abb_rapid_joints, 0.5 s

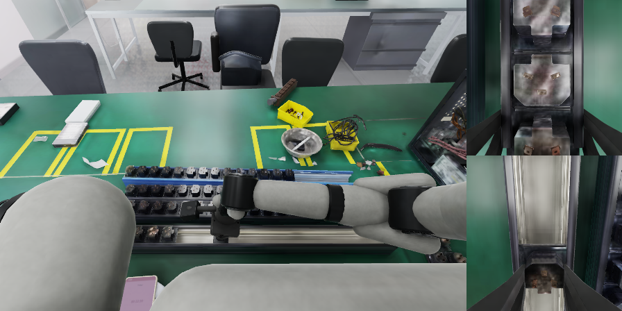R joints -31 13 -76 -105 -7 75 -38, 350 91 80, -1 18 -98, 100 -1 -1, 32. L joints 5 64 4 -66 -6 -41 -77, 350 479 48, -1 -43 -90, -100 1 1, 62. Torso joints 698. Base. Camera 62 60 670, 70 0 -72, 0 -100 0
T_ROB_R: MoveAbsJ [-31.4,13.5,-76.0,-104.6,-6.9,74.9,-38.4], vmax, fine, tool0;
T_ROB_R: g_MoveTo 32.0;
T_ROB_L: MoveAbsJ [5.4,64.5,3.7,-66.4,-5.9,-41.2,-77.0], vmax, fine, tool0;
T_ROB_L: g_MoveTo 61.7;
Set_torso [697.7];
Set_base [0.0,0.0,0.0];

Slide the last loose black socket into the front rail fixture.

T_ROB_R: MoveAbsJ [-29.5,0.7,-76.5,-93.9,-8.4,76.9,-38.5], vmax, fine, tool0;
T_ROB_R: g_MoveTo 28.2;
T_ROB_L: MoveAbsJ [5.5,64.6,3.8,-66.8,-5.5,-41.2,-76.9], vmax, fine, tool0;
T_ROB_L: g_MoveTo 21.3;
